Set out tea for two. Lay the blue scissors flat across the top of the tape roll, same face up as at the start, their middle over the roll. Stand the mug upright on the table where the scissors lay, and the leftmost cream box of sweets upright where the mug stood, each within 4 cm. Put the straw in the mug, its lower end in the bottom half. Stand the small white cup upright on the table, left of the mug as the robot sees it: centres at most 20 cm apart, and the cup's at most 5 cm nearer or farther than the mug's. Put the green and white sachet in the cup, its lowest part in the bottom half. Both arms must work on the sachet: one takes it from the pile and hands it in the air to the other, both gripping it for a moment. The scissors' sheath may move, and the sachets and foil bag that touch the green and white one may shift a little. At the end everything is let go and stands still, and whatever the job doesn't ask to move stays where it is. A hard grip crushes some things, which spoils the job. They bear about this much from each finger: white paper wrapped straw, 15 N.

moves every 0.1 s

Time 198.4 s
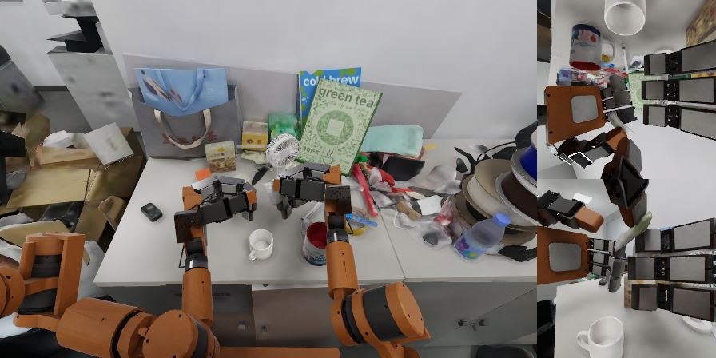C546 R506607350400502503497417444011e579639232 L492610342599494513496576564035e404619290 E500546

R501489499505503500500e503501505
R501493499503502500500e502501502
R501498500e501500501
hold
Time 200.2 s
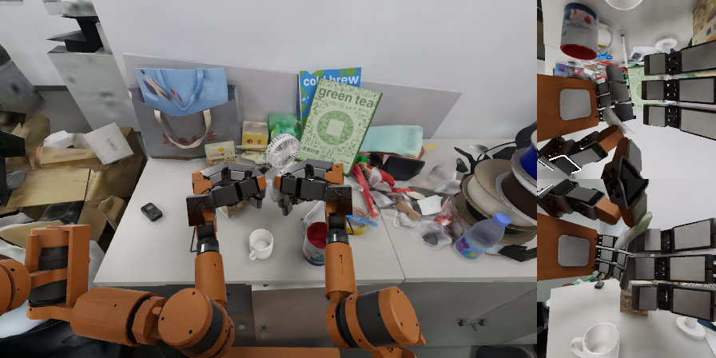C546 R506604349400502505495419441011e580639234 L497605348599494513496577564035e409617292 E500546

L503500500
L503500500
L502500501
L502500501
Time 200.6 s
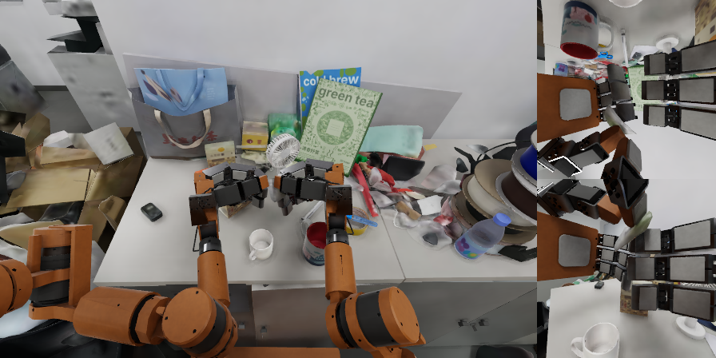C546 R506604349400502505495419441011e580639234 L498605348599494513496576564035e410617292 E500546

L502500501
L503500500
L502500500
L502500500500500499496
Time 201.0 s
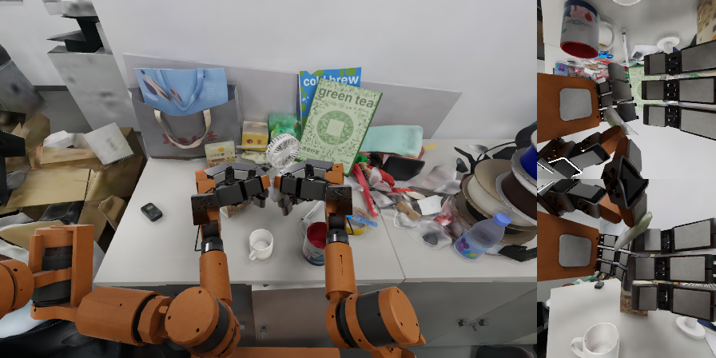C546 R506604349400502505495419441011e580639234 L499605348599494513496576564035e411617292 E500546

L502500500e501504495
L503500500
L502500500
L502500501
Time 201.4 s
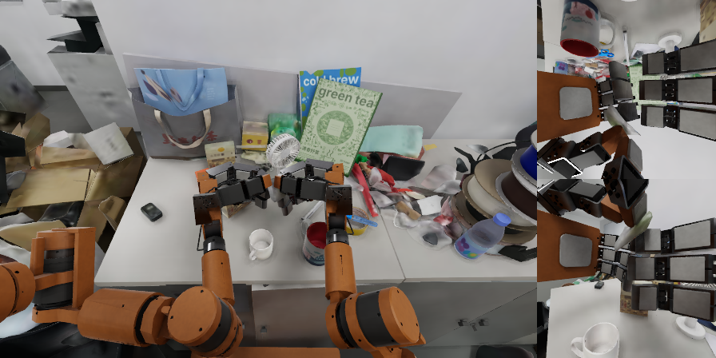C546 R506604349400502505495419441011e580639234 L500604348599493513497576564031e412617291 E500546

L502500501
hold
hold
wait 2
L500501500500500500495
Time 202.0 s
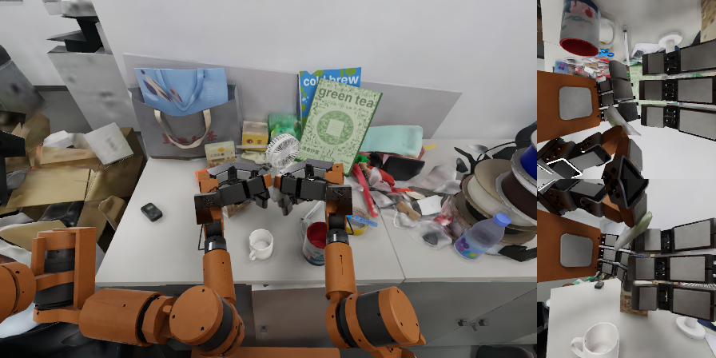C546 R506604349400502505495419441011e580639234 L501604348599493513497576564027e412617291 E500546

L500502501500500500495
L501502502500500500496
L501502502500500500495
L501501501500500500495
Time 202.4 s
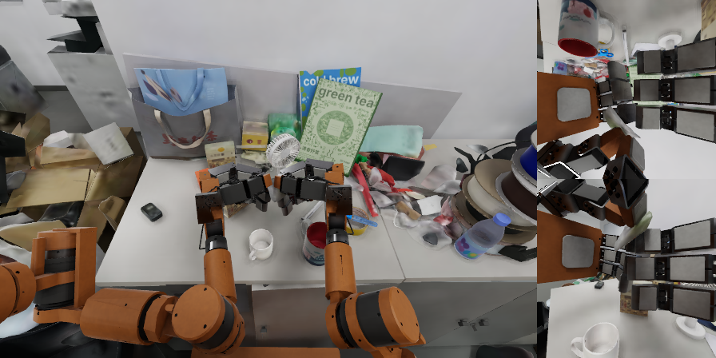C546 R506604349400502505495419441011e580639234 L501605349599493513497576565016e412617291 E500546

L501501501500500500495
L500501501500500500496
L500501501499500500495
L500501500499500500507
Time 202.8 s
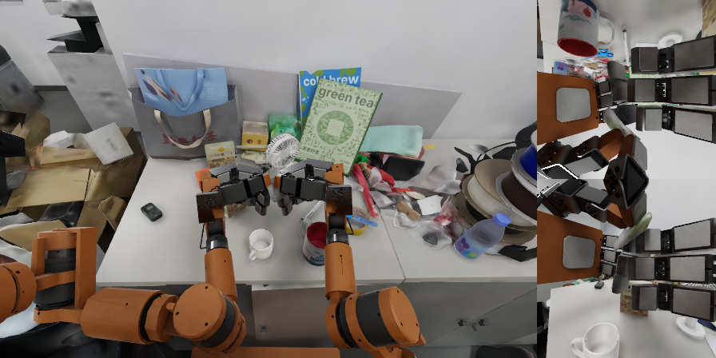C546 R506604349400502505495419441011e580639234 L501605350599493513497577564008e413617291 E500546

hold
hold
hold
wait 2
R500499499500500500515
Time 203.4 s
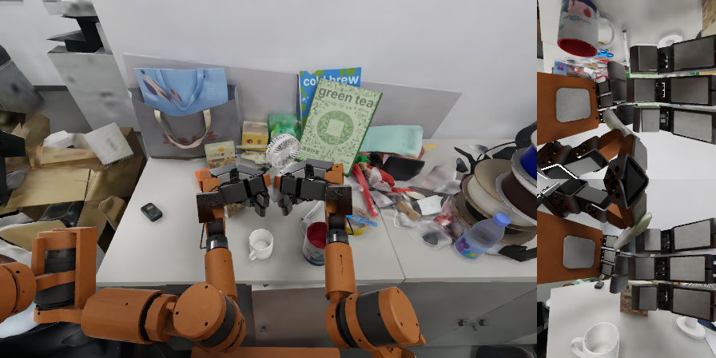C546 R506604349400502505495419441017e580639234 L501605350599493513497577564007e413617291 E500546

R499498497500500500515
R502497499500500500513
R504495500500500500509e507502508
R510490505e510503513
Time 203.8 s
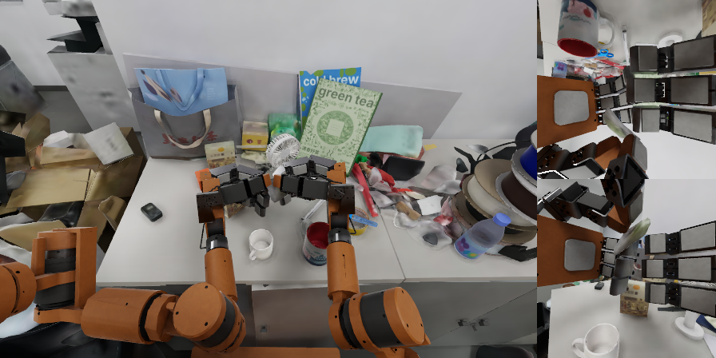C546 R508602349400502505495419442036e581640235 L501605350599493513497577564007e413617291 E500546

R517486510
R520483511
R522481512
R512489506
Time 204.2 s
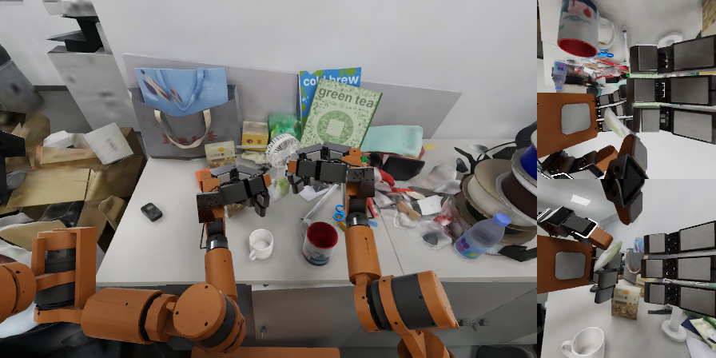C546 R516595353400502505495419441036e584640240 L501605350599493513497577564007e413617291 E500546

R503497501
hold
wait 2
L501501500500501501500e499500501
L505503499501502505500e498498503
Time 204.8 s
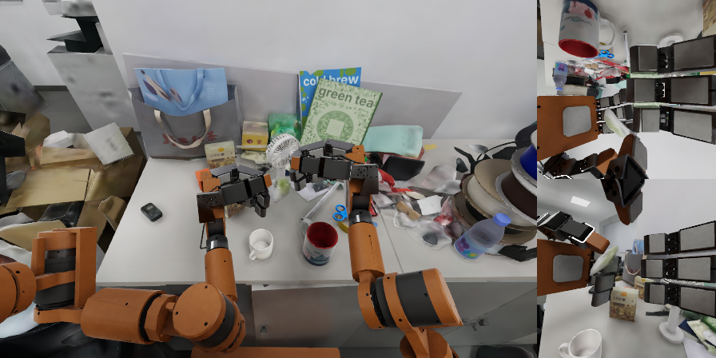C546 R516594354400502505495420441036e584640241 L502606349599495513496577564007e412617291 E500546

L509505498501504509500e498497504
L513508496500506513500e496495506
L515511495501508517500e496493508
L515514494502509521500e494492509
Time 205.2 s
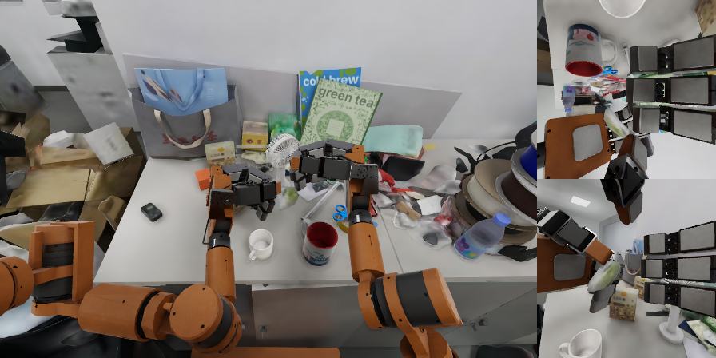C546 R516594354400502505495420441036e584640241 L506609348599513505487575565007e411615293 E500546

L514517493502509524500e494491510
L513519492503509526500e495489511
L509522492504509527500e494488512
L505522493505510529500e493487512
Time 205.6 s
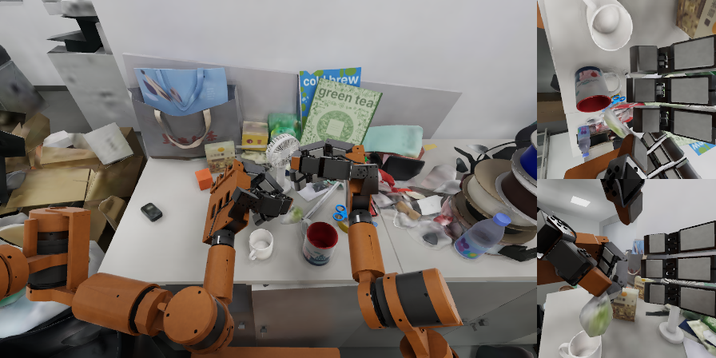C546 R516594354400502505495420441036e585640241 L512619344583555493466561572007e409610298 E500546

L501523495506509530500e492487512
L497522496507508530500e494487511
L493521497508508530500e493486511
L490518499508507528500e493486511
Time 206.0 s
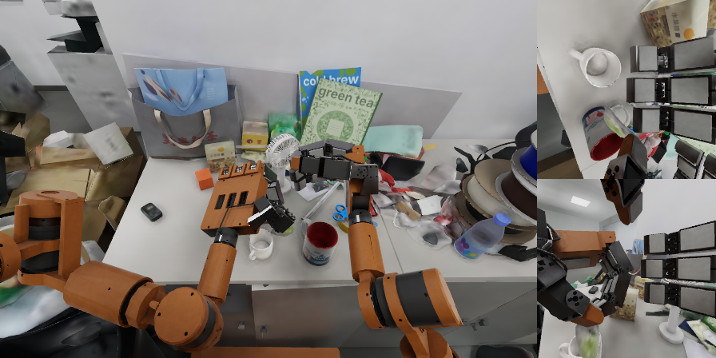C546 R516594354400502505495420441036e585640241 L510628343549587492454533582007e406605303 E500546

L487516501508506527500e493487510
L486513502508506525500e494488508
L486510503507505522500e494489507
L487508504507503519500e496491506
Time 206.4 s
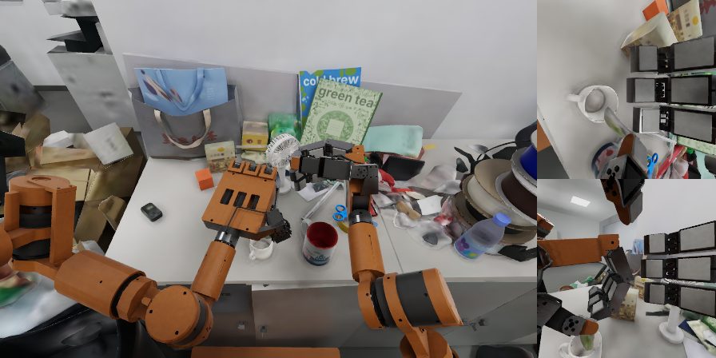C546 R516594354400502505495420441036e585640241 L504634344515599501453506588007e403600306 E500546

L489505504506503516500e497492505
L492503503504503512500e497494504
L495502502503501506500e498496502
Le500499501
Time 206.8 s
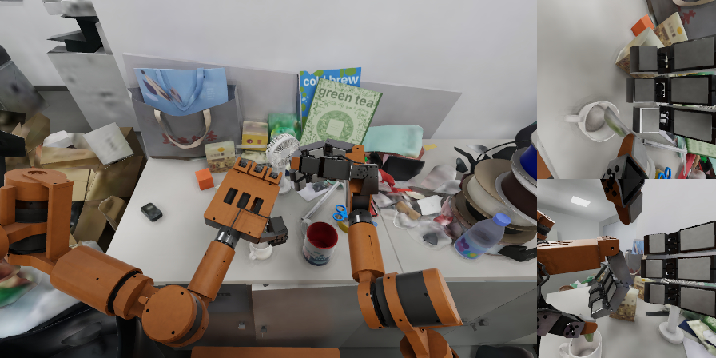C546 R516594354400502505495420441036e585640241 L501635344501600506455495589007e402598308 E500546

hold
hold
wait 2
L500504499
L500508499
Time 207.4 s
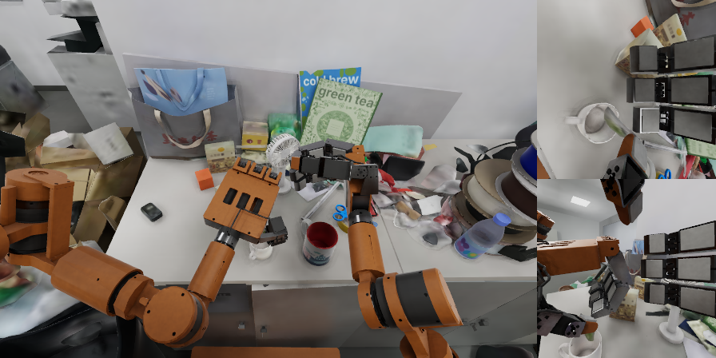C546 R516594354400502505495420441036e585640241 L501636345500600507455494589007e402598308 E500546

L500509500
L500509500
L500508500e496510494
L500505499e496510494
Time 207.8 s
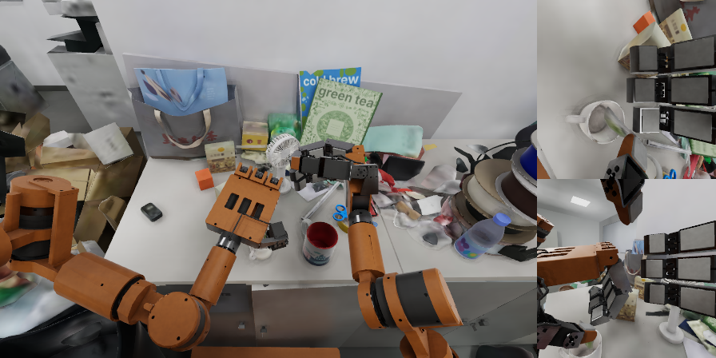C546 R516594354400502505495420441036e585640241 L501639344500600507456494589007e402600306 E500546

L500504499
L500505500
L500506500
L500505500
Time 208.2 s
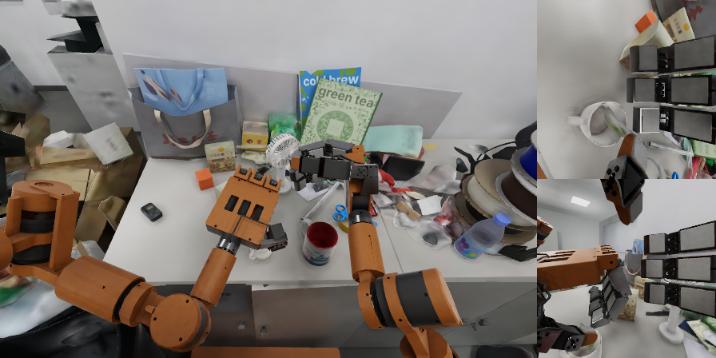C546 R516594354400502505495420441036e585640241 L501641345500600507455494589007e402602305 E500546

L500505500
L500504500
L500503500
L500503500
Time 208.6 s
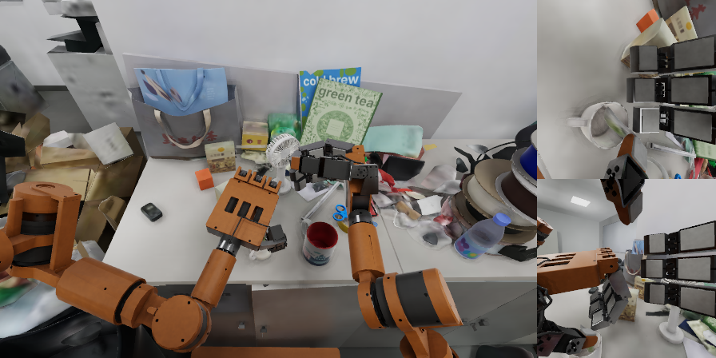C546 R516594354400502505495420441036e585640241 L501642345500600507455494589007e402603305 E500546

L500503500
L500503500
L500503500
L500503500
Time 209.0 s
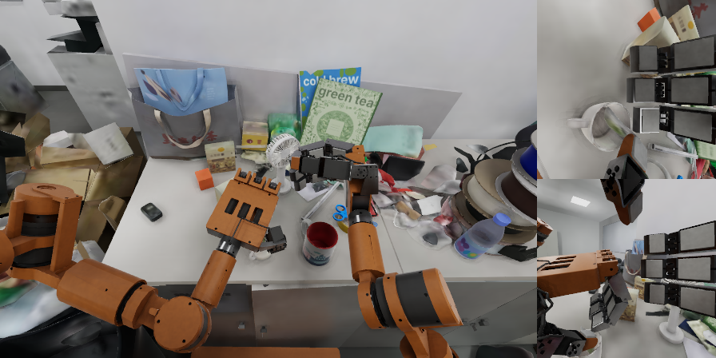C546 R516594354400502505495420441036e585640241 L500644345500600507455494589007e402603304 E500546

L500503500
hold
L500501500
L500502500
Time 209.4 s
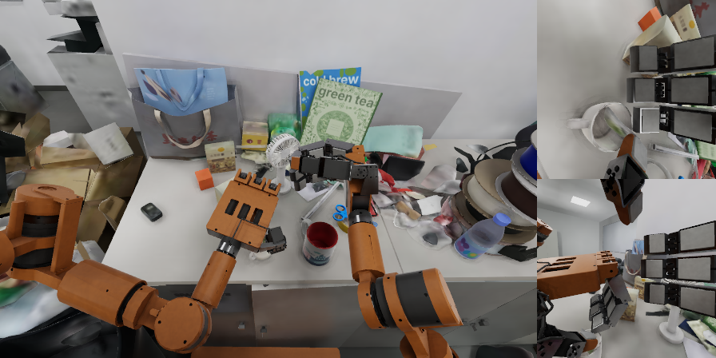C546 R516594354400502505495420441036e585640241 L500644345500600507455494589007e402604304 E500546

L500503500
L500503499
L500503499e497505497
L500502500
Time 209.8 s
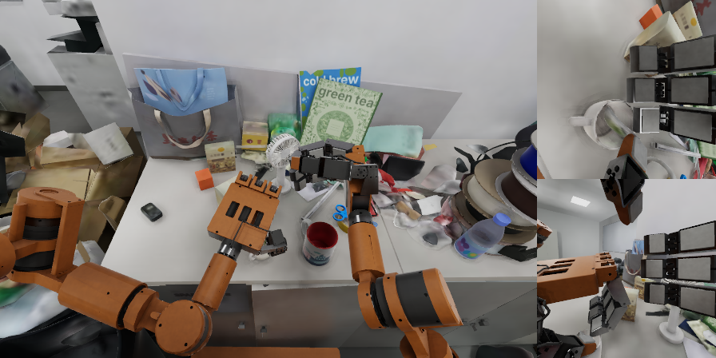C546 R516594354400502505495420441036e585640241 L501645344500600506456494589007e402605303 E500546

hold
hold
hold
hold
L501501499500500500516
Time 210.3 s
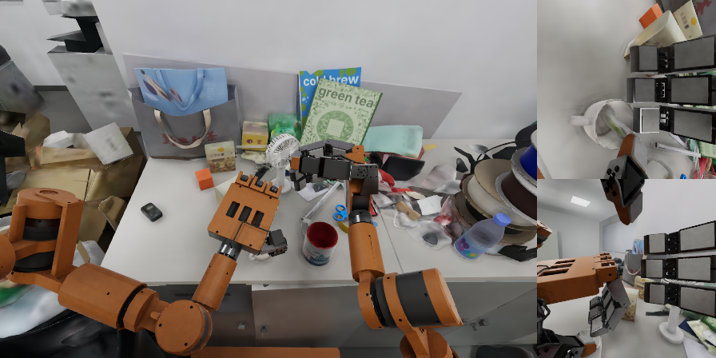C546 R516594354400502505495420441036e585640241 L501646344500600506456494589013e402605303 E500546

L501500498500500500516
L501499498500500500514
L501499498500500500509
L500495499
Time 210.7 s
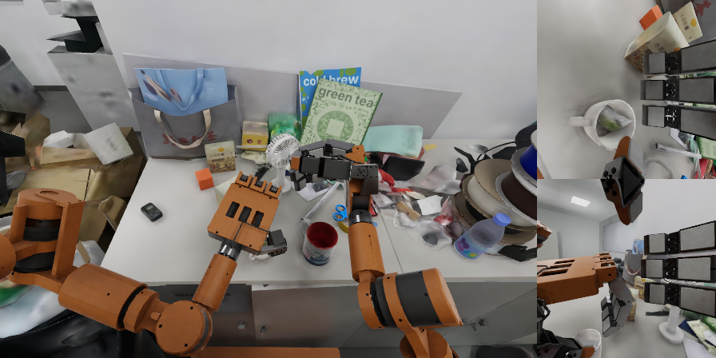C546 R516594354400502505495420441036e585640241 L501645344500600506455494589033e402605303 E500546

L500492499
L500481499
L500469500
L491470504
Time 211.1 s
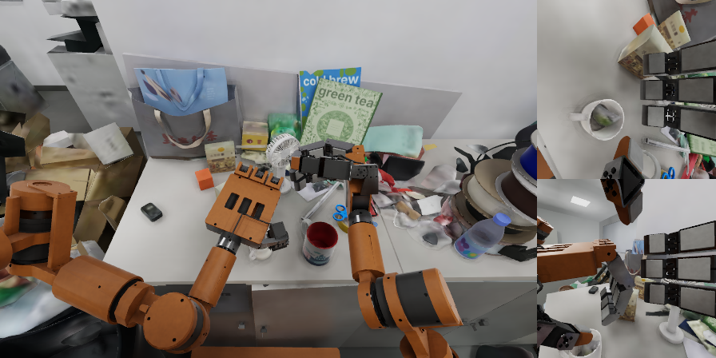C546 R516594354400502505495420441036e585640241 L501636343500600507456494590032e401601306 E500546

L482477506
L474478509
L472475509
L470473510e465486503
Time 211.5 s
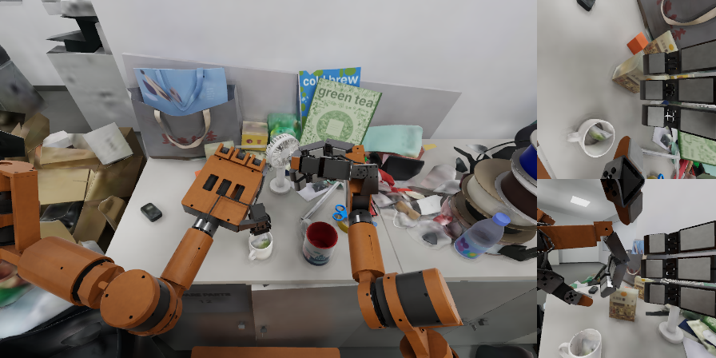C546 R516594354400502505495420441036e585640241 L490626347500600506455494589032e391594309 E500546

L471473510e464488499
L474477509
L476481508
L487489504
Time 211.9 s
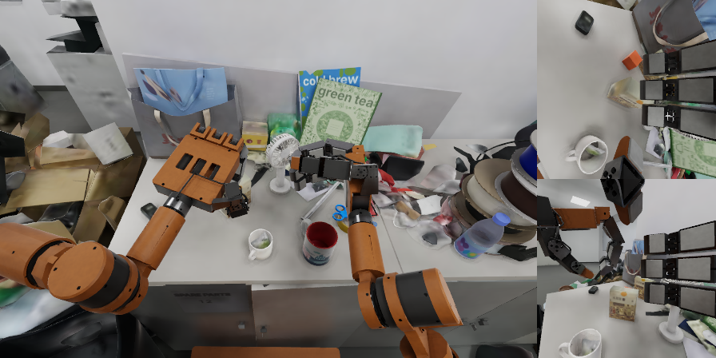C546 R516594354400502505495420441036e585640241 L480616350500600507455494589032e379588309 E500546

L496497502e493503497
Le497507496
hold
hold
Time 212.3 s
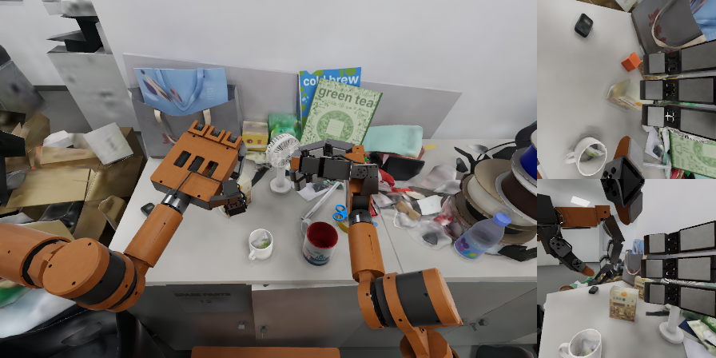C546 R516595354400502505495419441036e585640241 L480616351500600506455494589032e378589309 E500546

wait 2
R500500501e501500501
R500497503502499499500e501500502
R500494505504499498500e501500502
R501492508506499496500e500500504
R501490511507499495500e501500505
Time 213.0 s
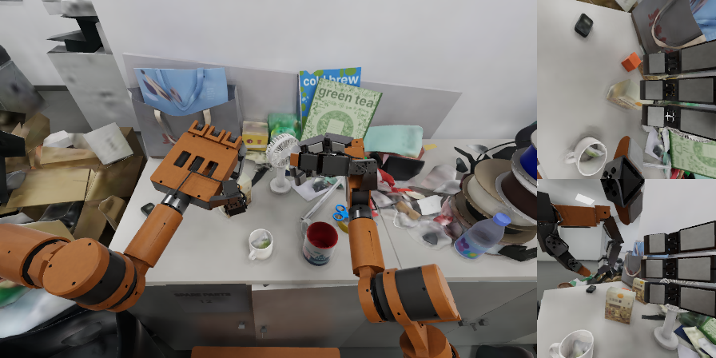C546 R516592356400506504493423436036e585640242 L480616351500600506455494589032e378589309 E500546

R501488512509499494500e501500506
R501487513510498492500e501500507
R500487513511498491500e502500508
R500487513512498490500e502499509
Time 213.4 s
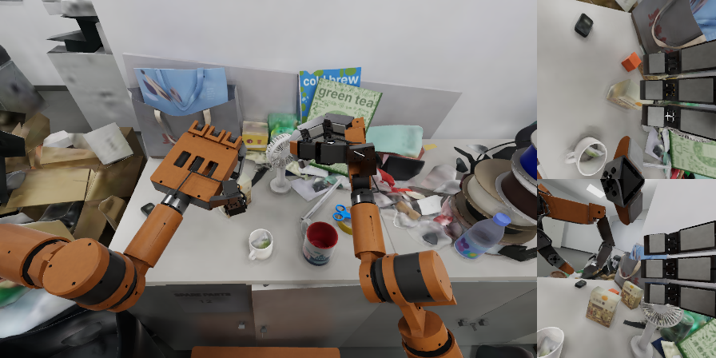C546 R516587361402518503486435425036e585640245 L480616351500600506455494589032e378589309 E500546

R500488514513497488500e502499509
R499489513514496487500e502499510
R498491513514496486500e502499511
R498494513514496485500e502498512
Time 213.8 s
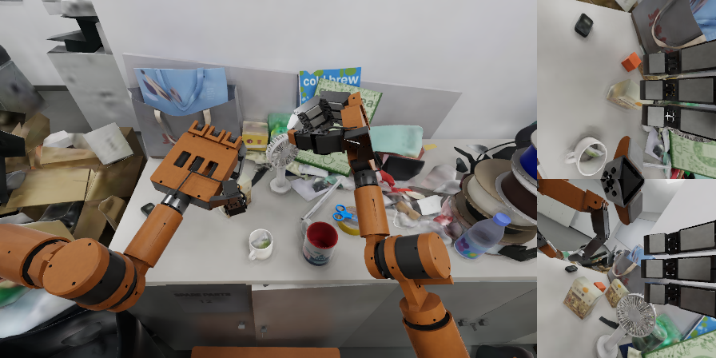C546 R515583366407536503480456413036e586639249 L480616351500600506455494589032e378589309 E500546

R497498512513495484500e502498513
R497503511513495483500e502498513
R497506509512494483500e503498513
R498512509512494481500e503497513
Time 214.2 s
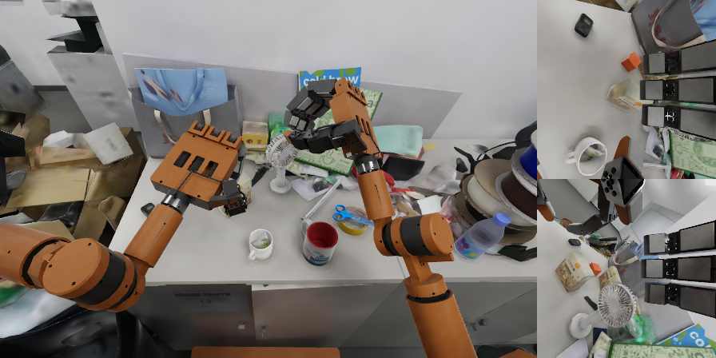C546 R514585371420559505478478405036e587638255 L480616351500600506455494589032e378589309 E500546

R498514506511493483500e501497512
R499520506510493481500e504497514
R501523504509492482500e504496514
R504527503509492481500e503496513
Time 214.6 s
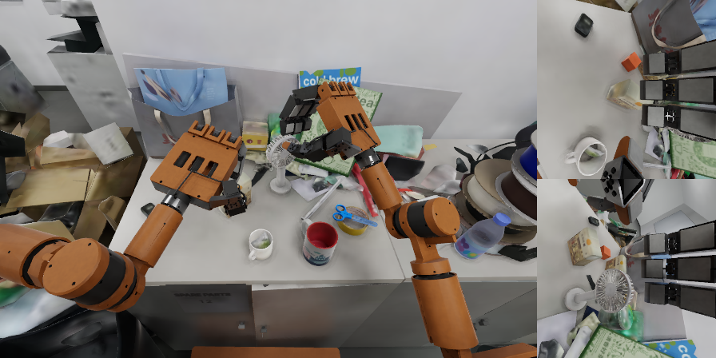C546 R513594373438578507486498401036e588636260 L480616351500600506455494589032e378589309 E500546

R505529501507491482500e503496513
R507532500506491482500e503496513
R509533497506491483500e503496512
R510533495505491484500e503496511
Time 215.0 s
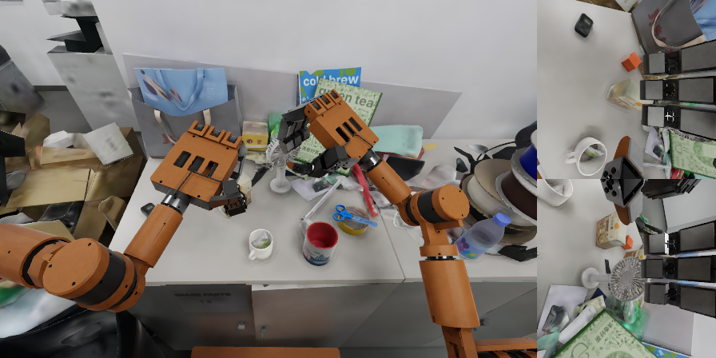C546 R516606372456590508498508400036e589635264 L480616351500600506455494589032e378589309 E500546

R512533494503490485500e503495512
R514533492502490486500e503495512
R515531492502491487500e503496510
R515529490502491488500e503496510
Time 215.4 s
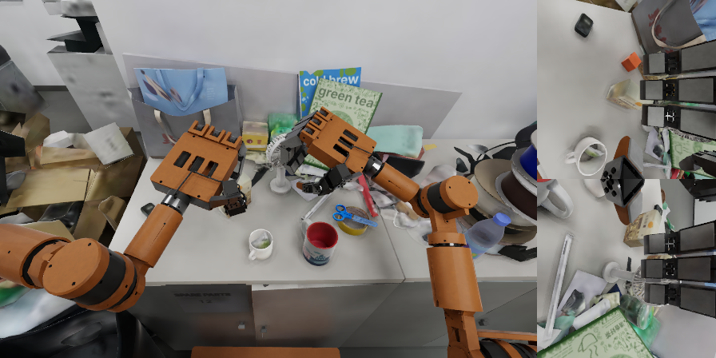C546 R522622369478597507516510402036e591633269 L480616351500600506455494589032e378589309 E500546

R515526489502491490500e503496509
R515524489501491491500e503496509
R513521489500492492500e502496508
R512517490500493493500e502497506
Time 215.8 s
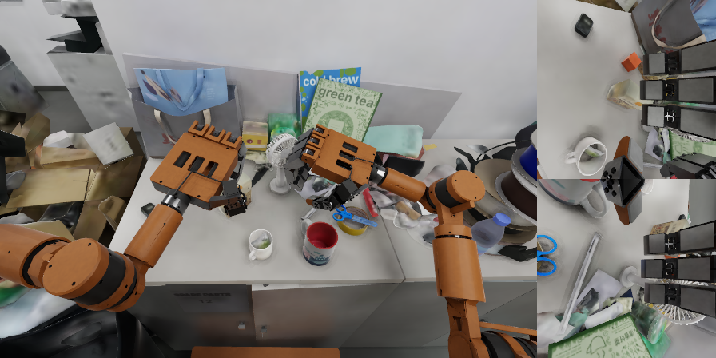C546 R528631364489599506528509405036e592631272 L480616351500600506455494589032e378589309 E500546

R511514492500494495500e502498505
R509511493500496496500e501498504
R507508495500497497500e501499502
R504505497e501499502
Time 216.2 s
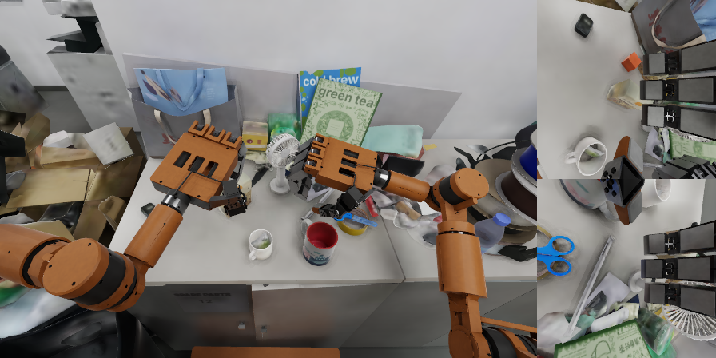C546 R532636361495600505536507407036e592630274 L480616351500600506455494589032e378589309 E500546

Re500500501
hold
hold
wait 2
R500505504
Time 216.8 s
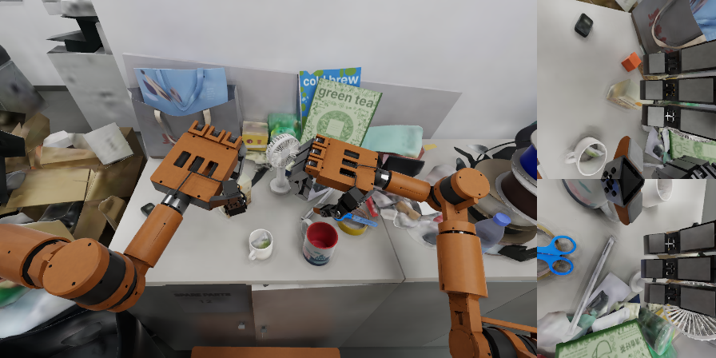C546 R532637361495600505536507407036e592630274 L480616351500600506455494589032e378589309 E500546

R501510507
R501512507500499500500
R501511506
R501511506
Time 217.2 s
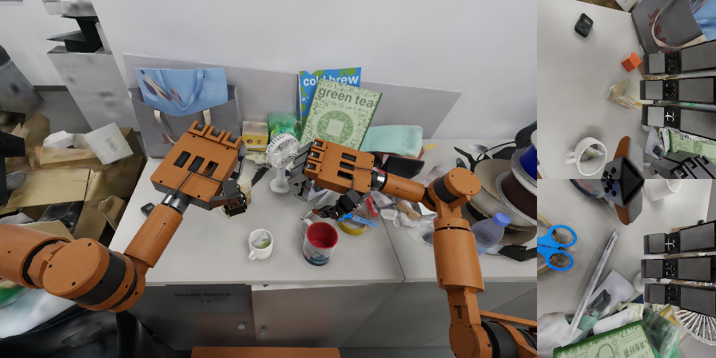C546 R532642364495600505536507407036e593629277 L480616351500600506455494589032e378589309 E500546

R500512506
R500511506500499500500
R501510506
R501509506
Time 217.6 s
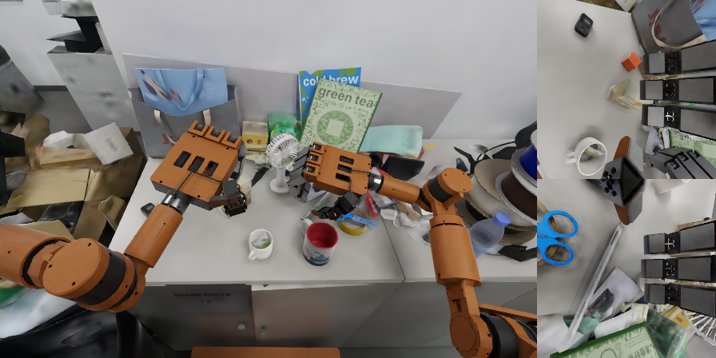C546 R533646367495600506537507407036e594628279 L480616351500600506455494589032e378589309 E500546

R500509505
R500508504
R500507503
R500506502
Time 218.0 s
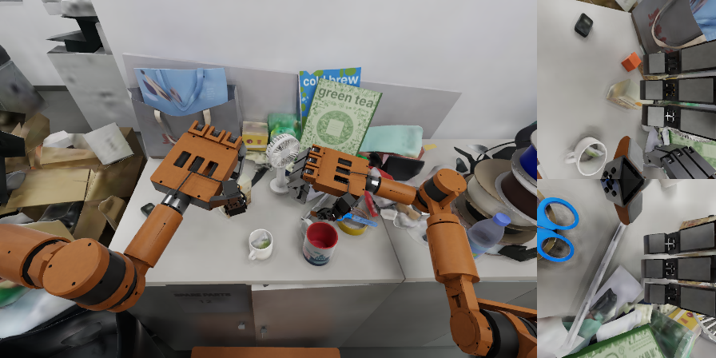C546 R533650368495600505537507407036e594627281 L480616351500600506455494589032e378589309 E500546

R500506502
R499505503
R499504502
R500504502
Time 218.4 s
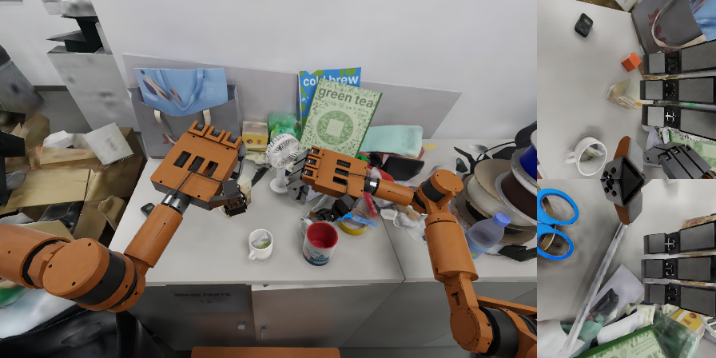C546 R532652369495600505537507407036e594626281 L480616351500600506455494589032e378589309 E500546

R500504502
R500503501
R500503501
R499503501
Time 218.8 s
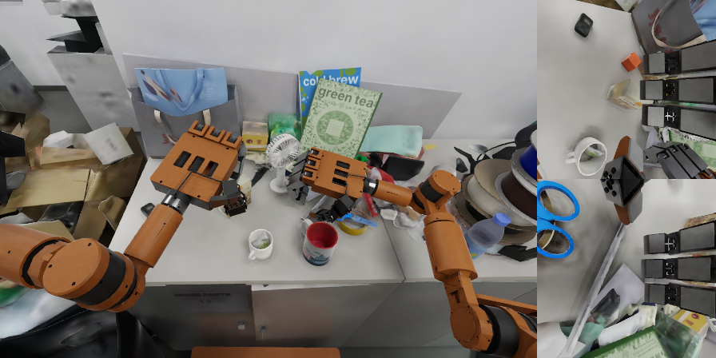C546 R532653370495600505537507407036e595626282 L480616351500600506455494589032e378589309 E500546

R499503501
R500502501
R500502501
R500502501
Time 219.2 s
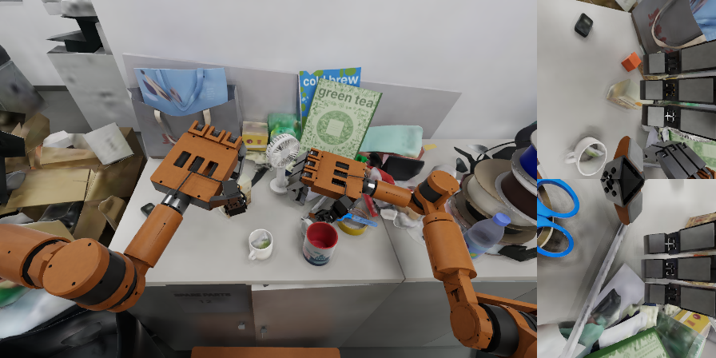C546 R532654370495600505537507407036e595626283 L480616351500600506455494589032e378589309 E500546

R500502501
R500502501
R499502501
R499502501
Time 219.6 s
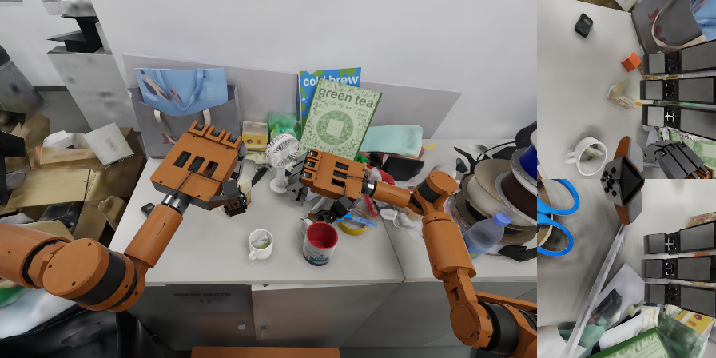C546 R532655371495600505537507407036e595625283 L480616351500600506455494589032e378589309 E500546

R500502501
R500502501
R500502501
hold
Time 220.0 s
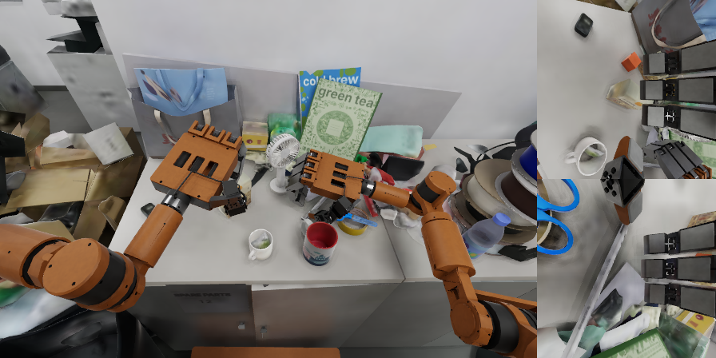C546 R532656371495600505537507407036e595625284 L480616351500600506455494589032e378589309 E500546

hold
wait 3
R501505499
R502510498
R502510498
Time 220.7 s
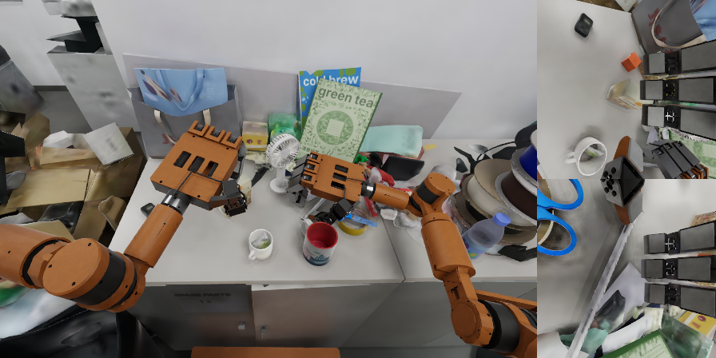C546 R533658371495600506537507407036e595625284 L480616351500600506455494589032e378589309 E500546

R501509499
R501507499
R500505499
R499504501500499500495
